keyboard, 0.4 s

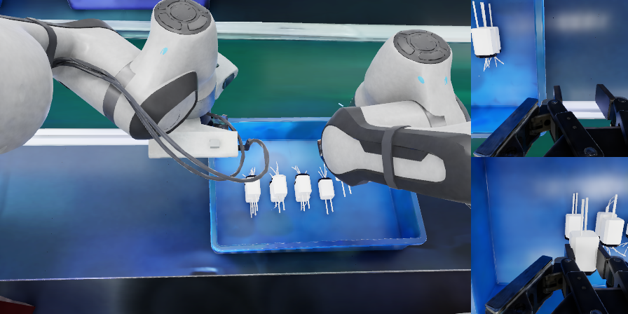R 248 734 355, -1 100 -1, -100 -1 -8, 27. L -48 723 383, -2 100 1, -100 -2 -7, 42. Camera 857, 5 89 45, 100 -5 0

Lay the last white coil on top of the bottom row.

R> f42 x27 L> a51 w10 x1
